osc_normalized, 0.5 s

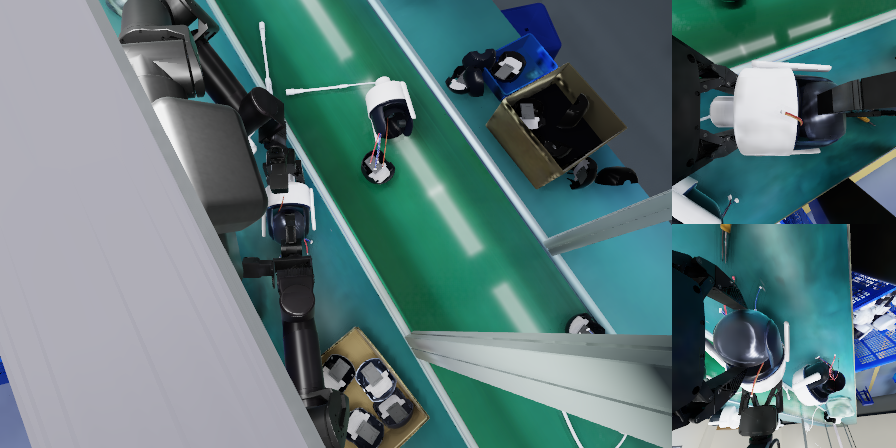R 123 80 78, 6 70 -71, 20 69 69, 102. L 143 220 47, -4 -21 -98, -98 18 0, 61. Camera 183 -213 1206, 6 23 -97, 97 -26 0

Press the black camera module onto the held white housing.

[0.003, 0.024, -0.017, 0.000, 0.000, 0.000, -0.18, 0.001, -0.003, 0.003, 0.000, 0.000, 0.000, 0.60]
